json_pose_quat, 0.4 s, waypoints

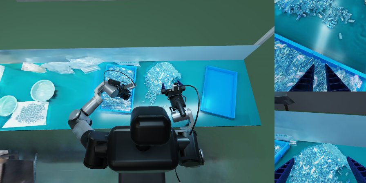R 442 -228 243, 96 13 -26, 15 -99 4, 103. L 407 68 100, 17 -51 -84, -95 -32 0, 24. Camera -19 28 1345, 34 -1 -94, -2 -100 0
{"right": {"position": [0.442, -0.228, 0.243], "rotation": [0.028, -0.791, -0.070, -0.607], "gripper": 0.103}, "left": {"position": [0.407, 0.068, 0.100], "rotation": [0.166, 0.780, -0.558, 0.229], "gripper": 0.024}}

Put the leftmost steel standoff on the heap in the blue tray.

{"left": {"position": [0.371, -0.023, 0.047], "rotation": [0.106, 0.829, -0.524, 0.164], "gripper": 0.027}}
